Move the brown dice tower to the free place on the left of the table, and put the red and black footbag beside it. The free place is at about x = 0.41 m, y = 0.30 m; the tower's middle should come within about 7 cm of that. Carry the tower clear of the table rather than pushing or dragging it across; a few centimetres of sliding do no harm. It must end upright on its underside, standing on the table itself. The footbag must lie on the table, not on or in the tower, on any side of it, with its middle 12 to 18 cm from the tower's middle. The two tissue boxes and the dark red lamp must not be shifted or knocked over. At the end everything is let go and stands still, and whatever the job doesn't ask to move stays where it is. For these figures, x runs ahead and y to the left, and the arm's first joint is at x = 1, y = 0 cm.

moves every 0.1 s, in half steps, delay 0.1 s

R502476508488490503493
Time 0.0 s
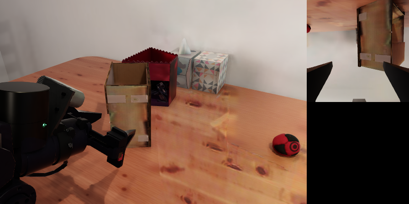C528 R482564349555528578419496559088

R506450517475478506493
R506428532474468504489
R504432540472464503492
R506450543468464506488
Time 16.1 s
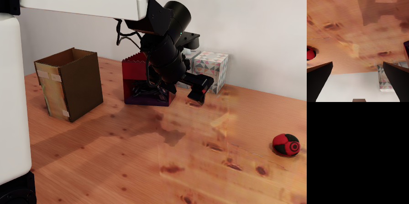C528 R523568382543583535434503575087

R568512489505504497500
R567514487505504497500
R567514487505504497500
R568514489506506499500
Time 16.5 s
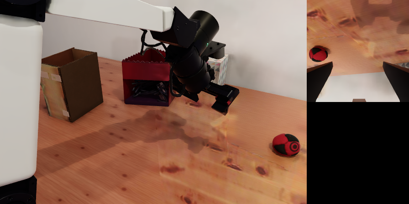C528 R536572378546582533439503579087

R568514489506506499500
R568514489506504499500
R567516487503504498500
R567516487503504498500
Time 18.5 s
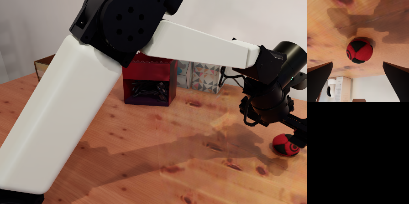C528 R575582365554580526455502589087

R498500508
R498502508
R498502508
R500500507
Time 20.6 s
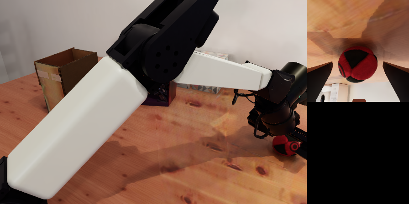C528 R584594371553580528453501588087

R500504500500502500460
R500502500500502500460
R500504500500502500460
R499504498500502500460
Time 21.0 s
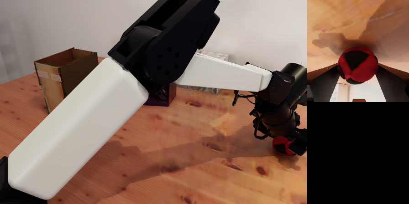C528 R585594371553580528453501588054

R499504498500502500460
R497504499498500501460
R497504499
R497504499
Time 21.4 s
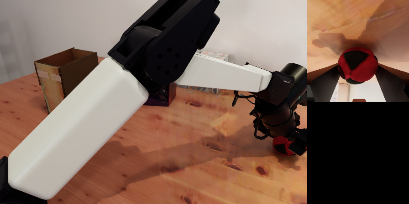C528 R585594371554580528453500588054

R497504499
R497504499
hold
R497502499
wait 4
R499454498
R499406498
R503414501
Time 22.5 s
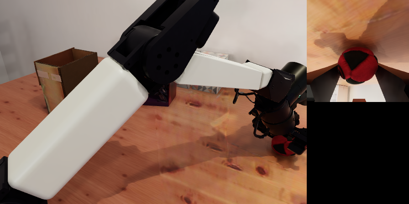C528 R583593371551582526453501588054

R513438506506500491490
R508478502504500495490
R507488500
R510484501504502495490
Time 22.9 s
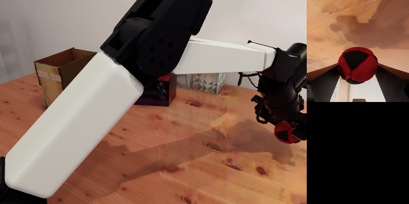C528 R583585371551582527453501588054

R511484503503502493490
R511484503503500493490
R508488502
R504490500
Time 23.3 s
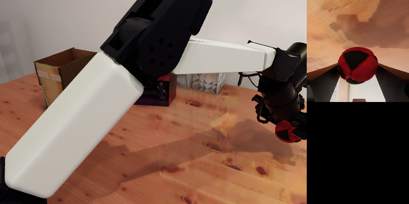C528 R584584371552581527453501588054

R503492501
R501494502
hold
hold
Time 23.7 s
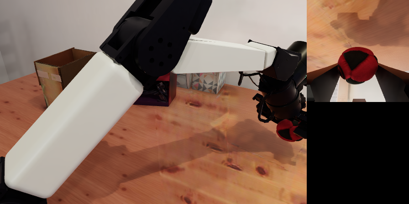C528 R584583371553580527453501588054

R472498508500492500490
R442498517500482500490
R426498529500474500490
R424498533502472499490
R426500529502474499490
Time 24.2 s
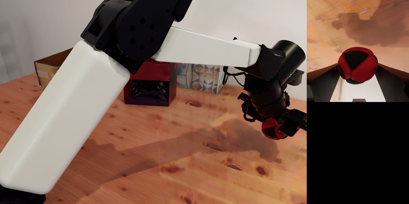C528 R576583373550581531447501585054

R429498525502474499490
R427498526502474499490
R425498527502472499490
R425498527502472499490
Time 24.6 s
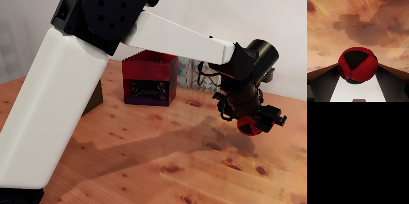C528 R560583377544580540433500574054

R425498527502472499490
R425498527500474500490
R424500528500474500490
R422500527500472500490
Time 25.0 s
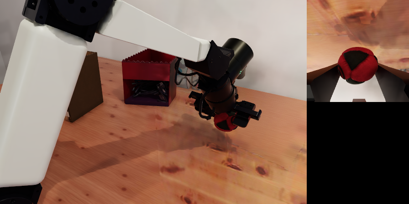C528 R546583382537580546422500562054

R421500525502472499490
R423500524502474499490
R422500527500474500490
R422500527501472502490
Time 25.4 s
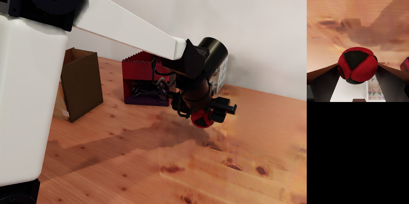C528 R532583386530580552413501549054

R421500525501472502490
R422500522501474502490
R420500523500474500490
R420500523502474499490
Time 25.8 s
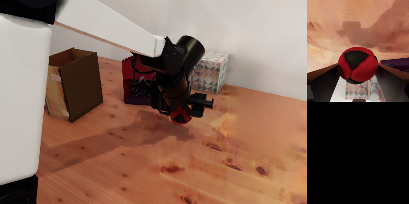C528 R517583390521580556406500535054

R419500522501472502490
R422498522501472502490
R419500522501474502490
R417502521499474503490
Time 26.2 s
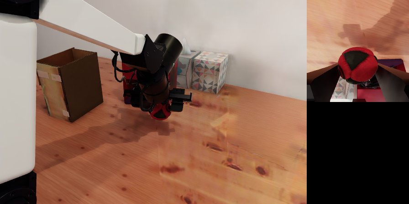C528 R503582395512580559402501520054

R419502522501474502490
R421500521501474502490
R420502519499472503490
R418500520501478502490
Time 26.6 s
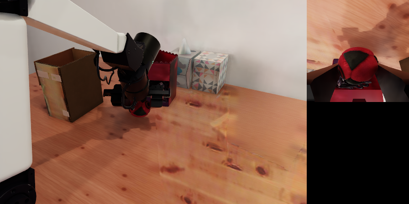C528 R489582399503580560400501504054

R419502517498482501490
R430514515498490501490
R449524513
R461528510
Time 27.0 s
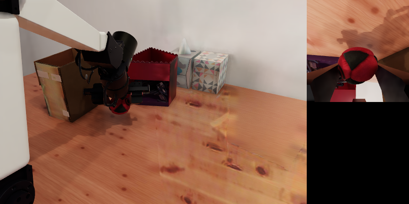C528 R476583402496580560400501493054

R477530505
R488530503
R494530499
R494526499
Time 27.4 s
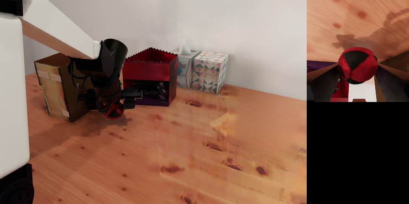C528 R471588404497580560400501494054

R493522500
R493520500
R494520499
R494522499
